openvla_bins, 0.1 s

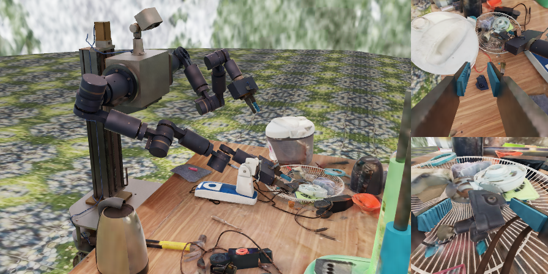R 354 198 1833, 87 48 6, -12 34 -93, 92. L 238 -128 2041, 49 87 -10, -63 27 -73, 26. Camera 846, 0 -94 -34

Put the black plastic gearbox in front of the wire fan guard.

128 129 128 128 128 128 254 128 128 128 128 128 128 67
